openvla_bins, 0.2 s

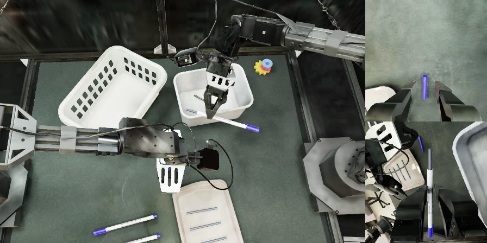R 68 -20 705, -25 80 54, 24 -49 84, 8. L -40 123 769, -2 37 93, 0 -93 37, 24. Camera 796, 1 -40 -92

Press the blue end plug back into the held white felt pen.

128 128 128 128 128 128 0 128 131 134 128 129 128 121
